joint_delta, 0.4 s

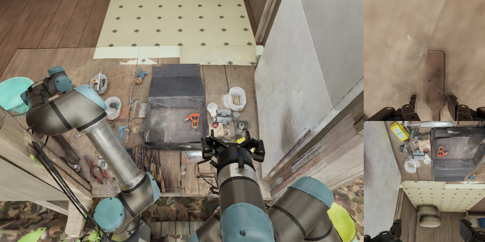R joints 129 -150 112 -102 -128 24, 146 -164 566, 86 -10 -50, 9 100 -5, 87. L joints -51 -134 -72 -89 97 -166, 547 557 13, -41 -17 -90, 39 -92 -1, 50. Camera -145 -39 1086, 54 1 -84, 0 -100 -1

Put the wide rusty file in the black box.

L500500496503500500499
